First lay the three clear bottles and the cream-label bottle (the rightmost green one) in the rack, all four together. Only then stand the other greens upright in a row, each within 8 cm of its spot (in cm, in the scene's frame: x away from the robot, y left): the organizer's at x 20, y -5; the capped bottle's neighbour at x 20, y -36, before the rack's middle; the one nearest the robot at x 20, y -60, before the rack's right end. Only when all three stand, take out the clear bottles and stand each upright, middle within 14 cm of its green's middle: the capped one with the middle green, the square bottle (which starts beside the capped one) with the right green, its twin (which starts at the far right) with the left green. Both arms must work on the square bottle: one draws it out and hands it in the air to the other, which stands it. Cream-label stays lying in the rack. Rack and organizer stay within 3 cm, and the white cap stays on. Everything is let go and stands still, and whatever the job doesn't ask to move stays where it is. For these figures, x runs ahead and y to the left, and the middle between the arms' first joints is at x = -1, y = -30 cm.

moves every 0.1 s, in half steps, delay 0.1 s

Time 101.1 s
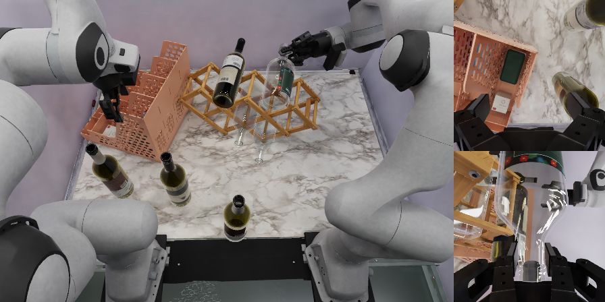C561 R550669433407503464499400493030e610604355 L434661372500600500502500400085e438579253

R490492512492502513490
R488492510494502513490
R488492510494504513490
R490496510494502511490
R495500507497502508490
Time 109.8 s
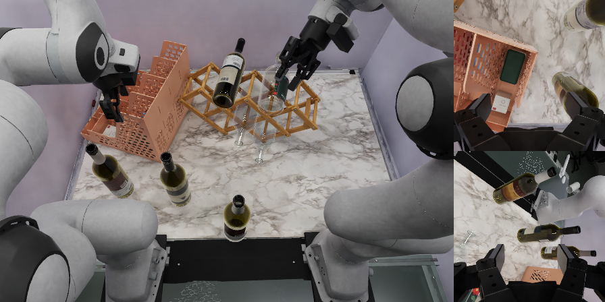C561 R543645379449562440435427480060e587571305 L434661372500600500502500400074e438579253

R475498433508492475500 L498498500497492506494
R474500429509492473500 L494496497494486509500
R474502427509492471500 L491496494492478513500
R469504420509492469500 L487494494491472517500
R476502437508494475500 L485496495491478515500
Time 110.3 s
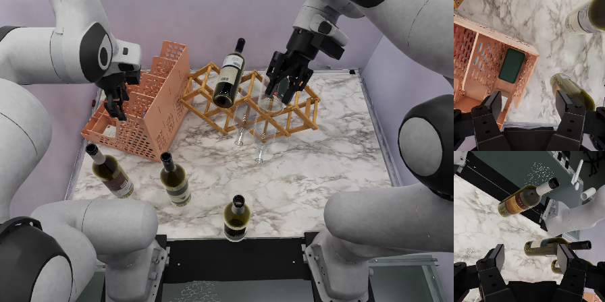C561 R537645366461569440426437476060e584571293 L435661371498600500509500400060e439579253

R473504434510492475500 L481494493489478516500
R473506431511492473500 L479496490487474518500
R467510421509492469500 L476494488486470520500
R474508439508492475500 L481496495487476516500
R472510436511492473500 L477496490487476518500
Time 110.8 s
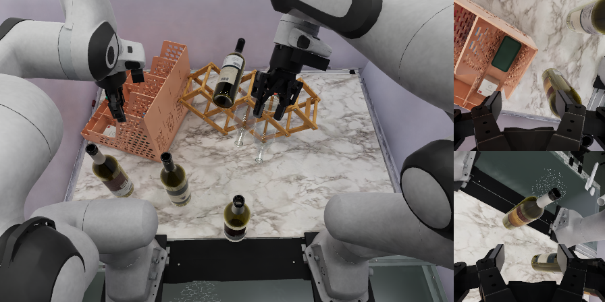C561 R530646353474575440418449472060e581571282 L434660369491599495524498403060e442579253

R473512434511492471500 L476496486487474518500
R468514428510492467500 L473494481486470520500
R475512443510492475500 L476494486489478516500
R472514440511492471500 L475492480489476518500
R470516438511492469500 L472492473486474520500
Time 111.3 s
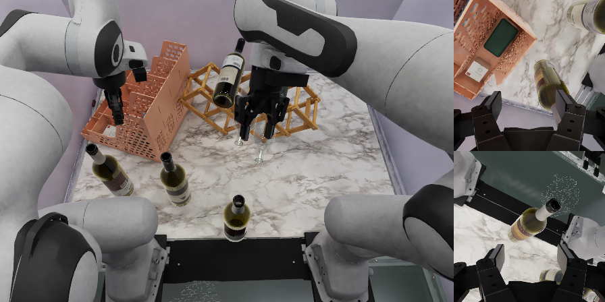C561 R523649340488580441413464468060e579573274 L431660366484598489538496408060e445578254

R467518433510492465500 L469490466486470522500
R462524428511490461500 L467488456486466524500
R463524431511488461500 L466488450488464524500
R465520441510488463500 L466486448488466522500
R469514454509490471500 L468486448490470521500
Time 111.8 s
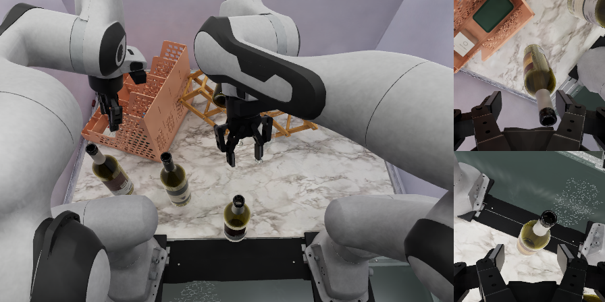C561 R516655326508582443408484464060e577574270 L428659359477595478555495417060e448579255

R473506469508492477500 L472486451492474521500
R475500480505494485500 L474486453495478519500
R476494488504494489500 L477488457495482517500
R477492492502494490500 L480490464497486516500
R477492494501494494500 L483494471498488512500
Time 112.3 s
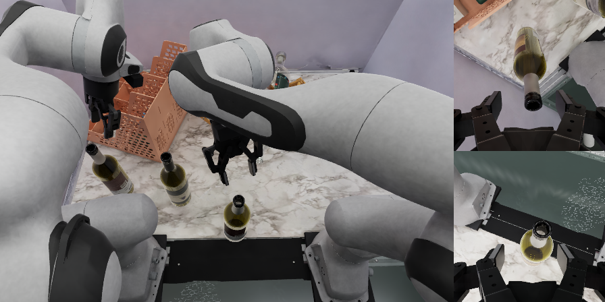C561 R513659319520582447407498462060e576575268 L425658353473592471567496426060e451579254

R477492494501494496500e491496519 L484496475498490512500
R475492494500494498500e489498514 L486498477498492512500
R475494494 L486498477498492512500
R474492496 L485498479498492510500
R476486500 L485496481498494510500
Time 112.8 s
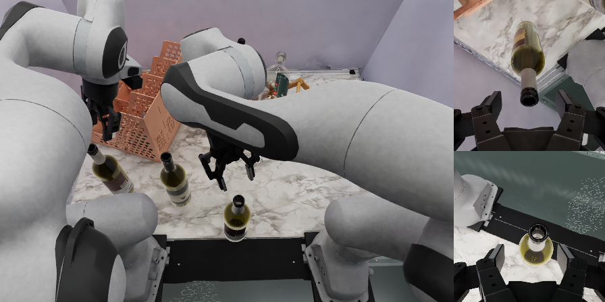C561 R512661316523582448408501460060e575575267 L424658351472591469570498429060e452580253

R477484502 L487496484499496508500
R479482503 L487494484499498508500
R479482505 L489494484499498508500
R479482503 L489494484499498508500
R479482503 L490496486499498506500
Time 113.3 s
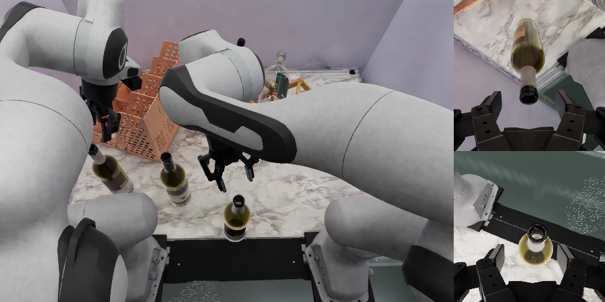C561 R512661316524582448408502460060e575576267 L423658350470590468571498430060e452580253

R479484503 L493498491
R484488499 L497500495
R490492498
R496498497
hold
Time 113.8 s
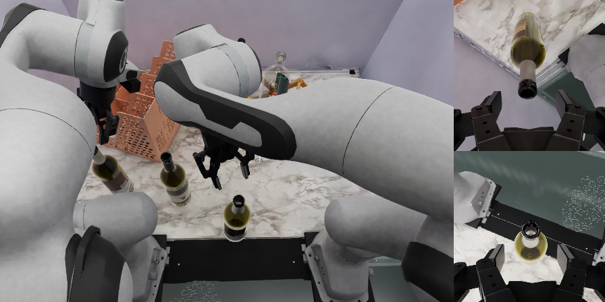C561 R509659317523583449408500460060e574575268 L422658348469589468572500431060e454581252

R503500496
R503498496
R503498496
R502498498
hold
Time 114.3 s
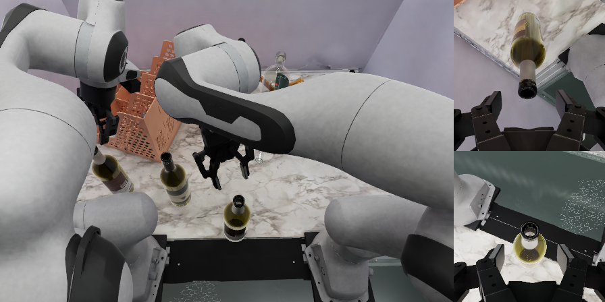C561 R509659317523582447408500460060e574575270 L422658348469589468572500431060e454581252

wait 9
R506512491 L496514499
R509524483 L491526494
R515544472 L482546487
R521562463 L475562481
R524574457e498520443 L472574475
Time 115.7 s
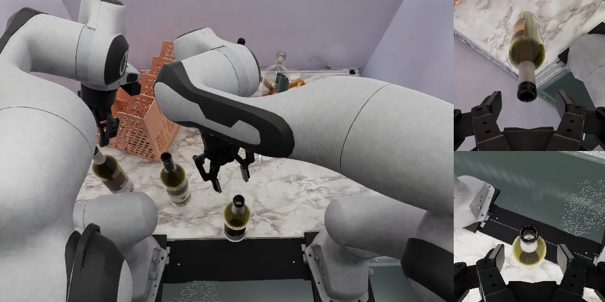C561 R510661315523581446408500460060e574575269 L422661348469589467572499431060e453581252

R524580457e498522439 L468578472
R523574463505496505500 L472568475
R523566473505496505500 L473556477
R518546487505496505480 L482534485506498501480
R511530496505496507480e501512470 L487518492506500501480
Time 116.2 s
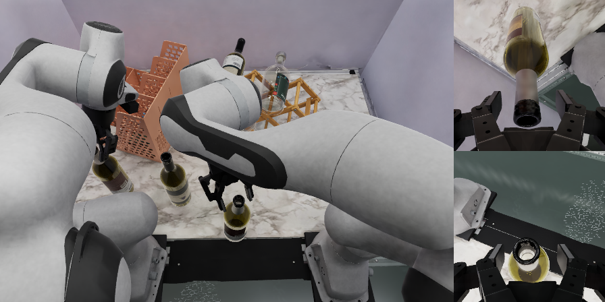C561 R513671307525580446408502461059e574577262 L418673343469588465572498430059e453581252

R506520499503496507483e502508478 L490506496506500501482
R502516502503496507500 L490502498506500501500
R504516503503496507500 L492502499506500501500
R503516505503496507500 L492502499506500501500
R506514503503498505500 L492502497506498501500
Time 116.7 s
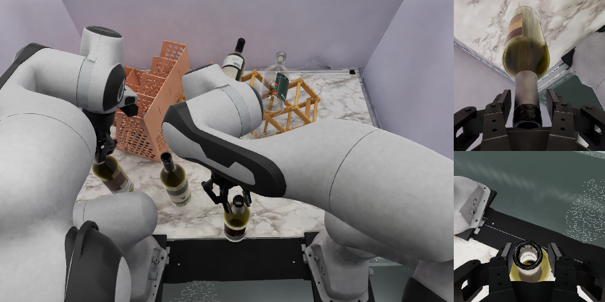C561 R513673306524581446408501461040e573578260 L417674343469589465572498430040e453581252

R504510503 L495500495
R502504500 L495498495
L499498496
hold
R498498498500498500460 L500500500500502500460
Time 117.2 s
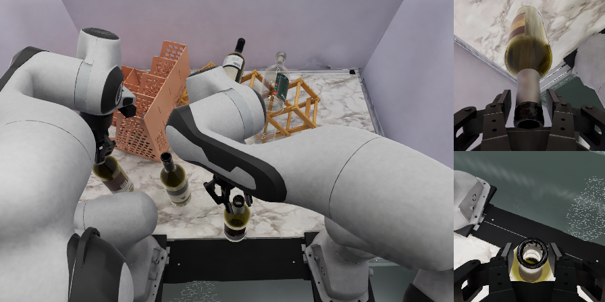C561 R514674307523582448408500460040e573579258 L416674343469589467572500431040e454582250

R498498498498498500460 L502500502500502500460
R498498498498500500463 L502502502498502500463
R500498500498500500473 L502502502498502500473
R500498500498500500473 L502502500498500500473
R500498500498500500473 L502502500498500500473
R500498500
R500498500
R500498500
R500498500
R500486500 L502490500
R500474500 L502478500
R500448498 L502450500
R500420498 L502422500
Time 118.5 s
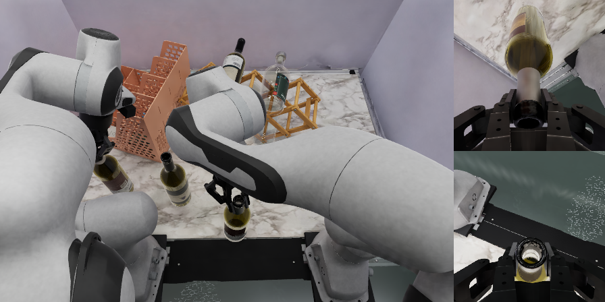C561 R514674307523582448408500460027e574579258 L416674342469589468572501431027e454582249

R498412500 L502414502
R500416502e501514472 L501414504
R502438502505498497490e499514471 L500434502
R508458501507498495490 L498450498
R510472504507500495490 L497464495
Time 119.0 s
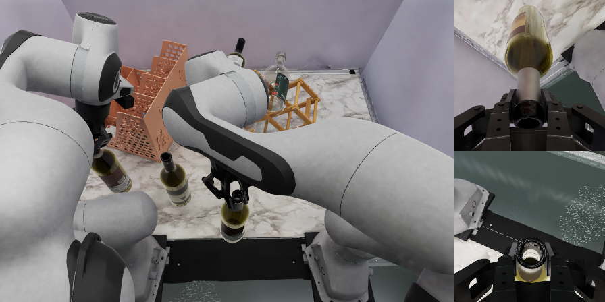C561 R512665306521581445409497460027e575579258 L417666343469589467573500431027e454583249

R509478506505500495490 L495468493
R509478506505500495490 L495468493
R509478506503500494490 L495468493
R509480506503500494490 L497470495
R505484507 L496478497
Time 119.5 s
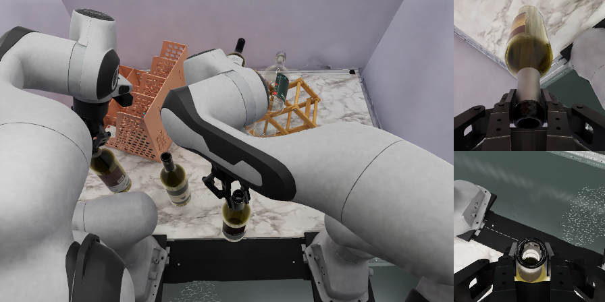C561 R513663306522581446409498459027e574580256 L417664343469589466573499431027e454583249

R501490504 L498488498
R500496502
hold
L500506500
R500504500 L500508500
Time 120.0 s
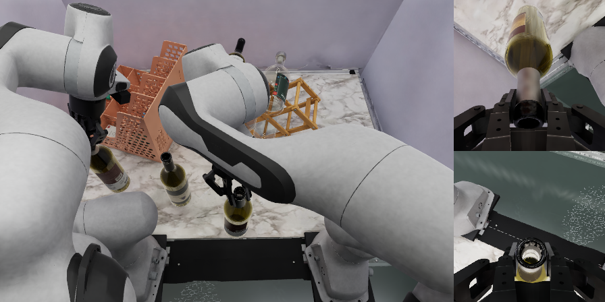C561 R514661307523582448409500459027e574581255 L416661342469589468572500431027e455584247

R500504500 L500508500
R498504500 L500506500
R498504498 L500506502
R498504500 L500504502
L499504504
L499502504
L499502504
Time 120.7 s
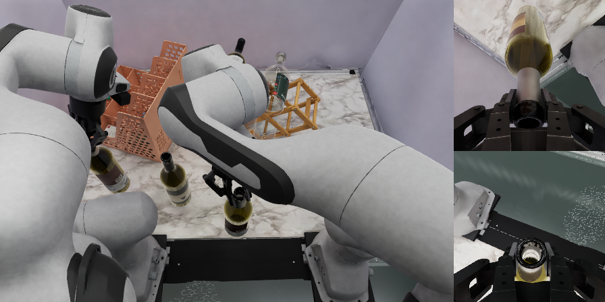C561 R514661307524582448409500459027e574581255 L416662342469589467572500431027e455584247

L499502506
L499502506
L499502506
L499502504
hold
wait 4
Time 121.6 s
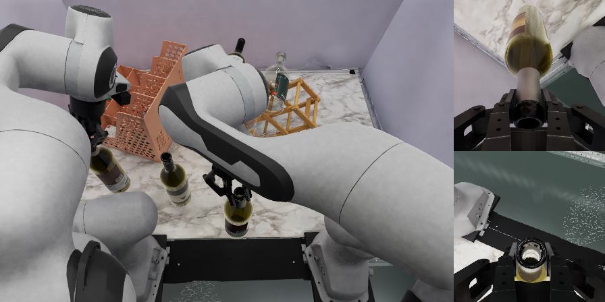C561 R514662307524581447409500460027e574581255 L416662343469589467572500431027e455584247

hold
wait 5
R515498505 L512500502500496500490
R529496509 L524502502500492500490
R557494522502500500490 L551510499500484498490
R582492530 L576516493500478498490
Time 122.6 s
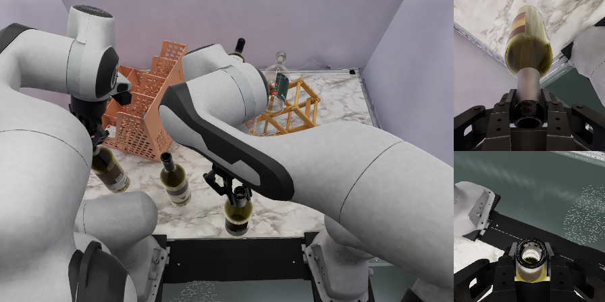C561 R515662308524582448408501460027e574580256 L417662343468589467573502432027e455584247

R598490533 L593522490501474494490
R607492528 L599524480499472494490
R609492525 L600524474497472493490
R610494523503496505490 L599524468497470493490
R585494511503496505490 L578520473497478493490
